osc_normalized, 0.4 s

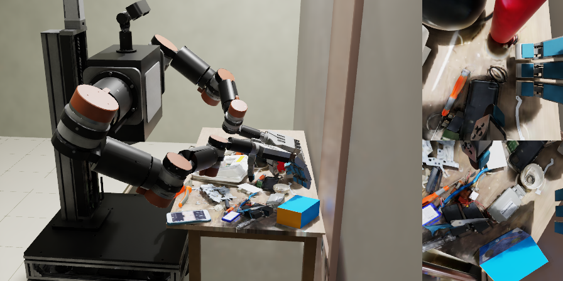R 506 -4 86, -19 -14 -97, -98 10 17, 141, tips -101 -35 149, -164 -200 127, -135 -220 124, -105 -237 123. L 567 178 35, -21 6 -98, 83 54 -14, 36, tips -102 65 136, -98 114 135, -71 129 132, -42 139 125. Camera 477 -1714 864, -10 93 -34, 99 10 0

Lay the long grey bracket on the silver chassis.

[0.031, 0.003, -0.085, -0.006, 0.025, -0.028, -0.99, 0.000, 0.000, 0.000, 0.000, 0.000, 0.000, 0.000, 0.000, 0.000, 0.000, 0.000, 0.000, 0.000, 0.001, -0.020, 0.000, 0.000, 0.000, 0.45, 0.000, 0.000, 0.000, 0.000, 0.000, 0.000, 0.000, 0.000, 0.000, 0.000, 0.000, 0.000]
